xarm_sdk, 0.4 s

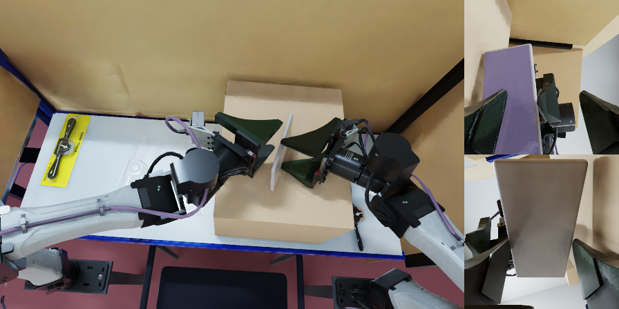R 261 -121 296, 48 85 -21, -24 -11 -97, 76. L 276 -78 338, 81 -57 -8, 9 -2 100, 86. Camera 1 -5 860, 40 0 -91, 6 -100 3
right.set_servo_cartesian([261.2, -121.3, 296.3, -102.6, 8.6, -31.6])
right.set_gripper_position(740)
left.set_servo_cartesian([275.8, -78.0, 338.3, 94.6, 2.1, 55.0])
left.set_gripper_position(845)

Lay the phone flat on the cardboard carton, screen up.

right.set_servo_cartesian([264.9, -124.2, 332.6, -95.2, 5.4, -32.7])
right.set_gripper_position(486)
left.set_servo_cartesian([275.7, -77.9, 338.0, 94.7, 2.2, 55.0])
left.set_gripper_position(850)
